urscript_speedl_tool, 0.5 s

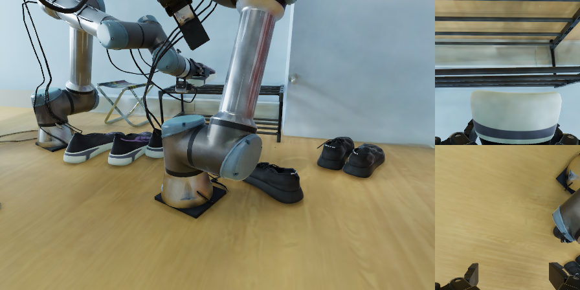R -20 5 340, 49 87 4, -7 0 100, 88. L -94 131 1128, 23 25 94, -97 -2 24, 86. Camera 426, 0 38 93, 100 1 0

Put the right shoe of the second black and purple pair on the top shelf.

speedl(in_tool([0.000, 0.000, 0.000, 0.00, 0.00, 0.00]), a=5) # right
rq_move(0) # right
speedl(in_tool([-0.005, -0.005, 0.042, -0.07, -0.01, 0.00]), a=5) # left
rq_move(120) # left
